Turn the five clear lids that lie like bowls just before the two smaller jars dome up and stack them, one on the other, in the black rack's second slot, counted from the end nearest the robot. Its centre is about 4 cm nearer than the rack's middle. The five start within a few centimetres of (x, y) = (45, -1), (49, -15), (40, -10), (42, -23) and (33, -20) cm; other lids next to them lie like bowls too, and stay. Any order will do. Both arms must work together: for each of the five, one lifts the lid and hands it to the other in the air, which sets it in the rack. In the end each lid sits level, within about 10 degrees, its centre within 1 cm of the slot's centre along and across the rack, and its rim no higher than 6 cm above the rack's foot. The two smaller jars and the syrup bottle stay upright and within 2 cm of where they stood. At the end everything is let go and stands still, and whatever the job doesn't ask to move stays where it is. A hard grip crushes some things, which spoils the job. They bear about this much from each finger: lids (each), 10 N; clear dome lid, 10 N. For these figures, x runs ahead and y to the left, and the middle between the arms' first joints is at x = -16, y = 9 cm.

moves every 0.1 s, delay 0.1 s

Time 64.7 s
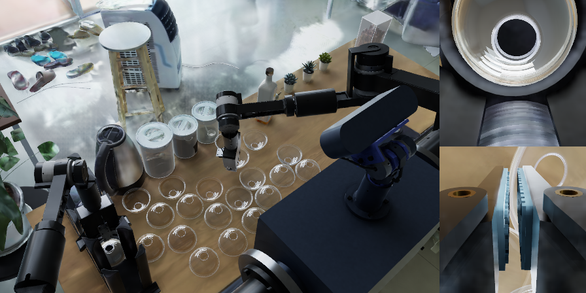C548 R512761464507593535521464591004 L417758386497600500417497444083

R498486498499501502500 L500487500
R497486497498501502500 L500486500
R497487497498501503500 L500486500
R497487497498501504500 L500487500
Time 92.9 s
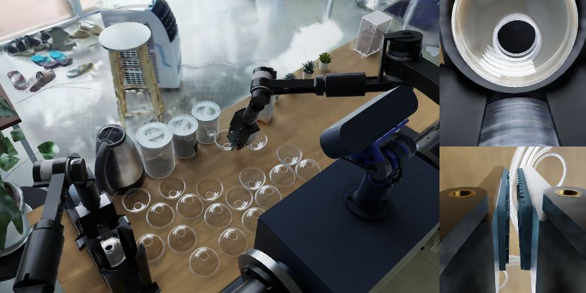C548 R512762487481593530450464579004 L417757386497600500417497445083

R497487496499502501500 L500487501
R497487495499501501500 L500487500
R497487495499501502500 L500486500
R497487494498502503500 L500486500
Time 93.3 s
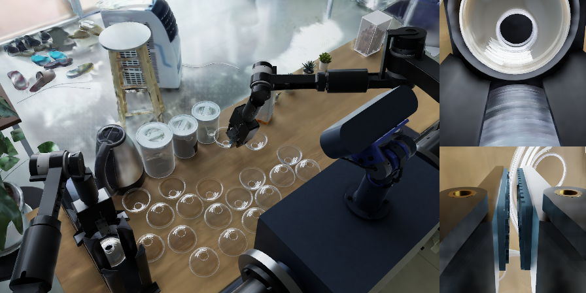C548 R511756485479593529453464581004 L417751387497600500417497445083

R497487494498502503500 L500486500
R496488494498503503500 L500486500
R496488494497503503500 L500486500
R498493496498501502500 L500492500
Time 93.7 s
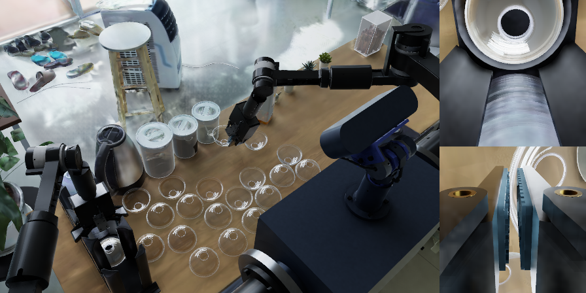C548 R509752482476593527457465583004 L417745387497600500417497445083

R500498499 L500498500
hold
hold
hold
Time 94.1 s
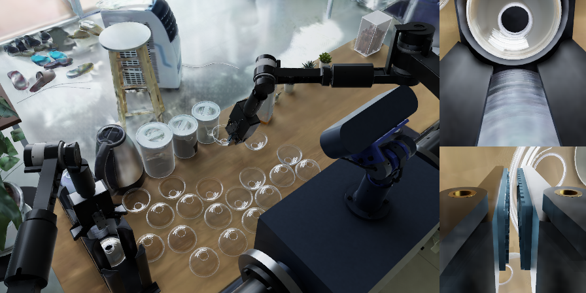C548 R509751482476593526457465583004 L417745387497600500417497444083

R498495497498502502500 L501494500
R496491493496504504500 L501489500
R495489492496504505500 L500487501
R496490492496504505500 L500488501
R496490491495504505500 L500488500
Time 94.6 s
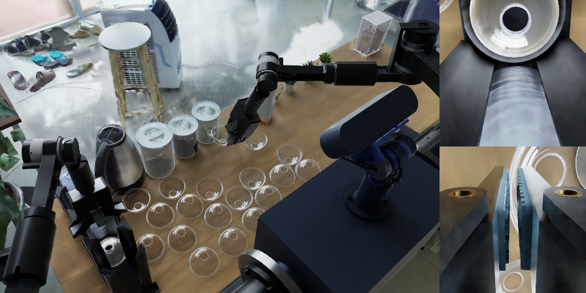C548 R508747479471593522465468588004 L417740387497600500417497444083

R495490491495505505500 L500487500
R495490491494505505500 L500487500
R495491490494505506500 L500487501
R495491490494506506500 L500487501
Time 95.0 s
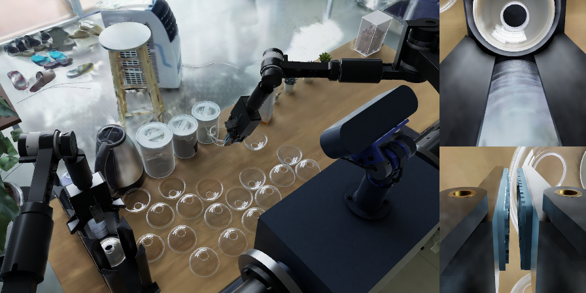C548 R505743475465592517474473593004 L417735387497600500417497444083

R495491490494505505500 L501487500
R495491491493505505500 L501488500
R495492490493505506500 L501488501
R495492490493505506500 L501487501
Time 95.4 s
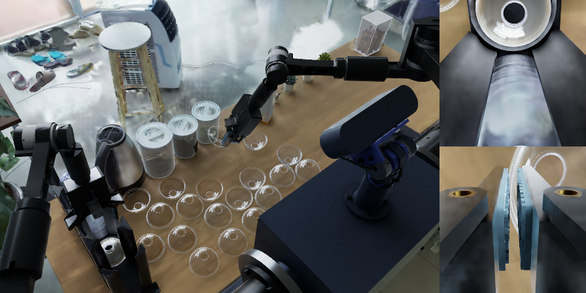C548 R503740470458590511483480597004 L417730387497600500417498444083

R495492490494505505500 L501487501
R495492490493505504500 L501487502
R494492490493504505500 L502487502
R494492490493505505500 L502487502
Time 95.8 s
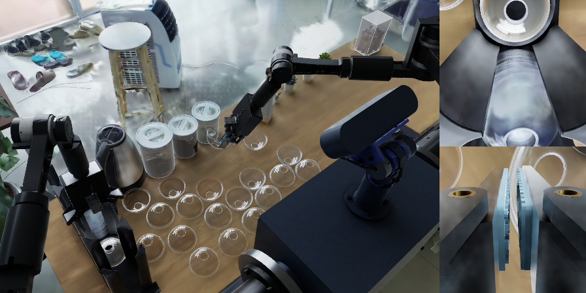C548 R500736465452587505493491599004 L418723387497600500417498444083

R495493490493505504500 L502488502
R494493489493504504500 L503488502501499500500
R494493489492504505500 L504488503
R494493489492505505500 L504488503501499499500
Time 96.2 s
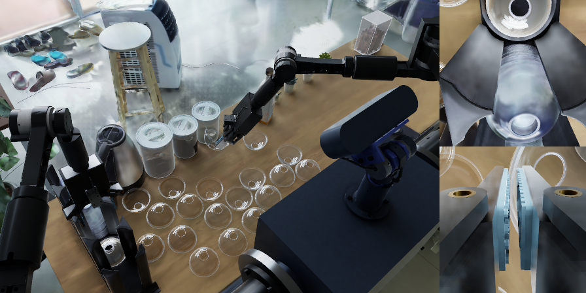C548 R498733462446584499498500600004 L419719388498600500417498444083

R495493490492505504500 L504489503501498498500
R495493489492504504500 L505489504501497497500
R494493489492504504500 L506490505501497497500
R494493489492504503500 L506491505502496497500
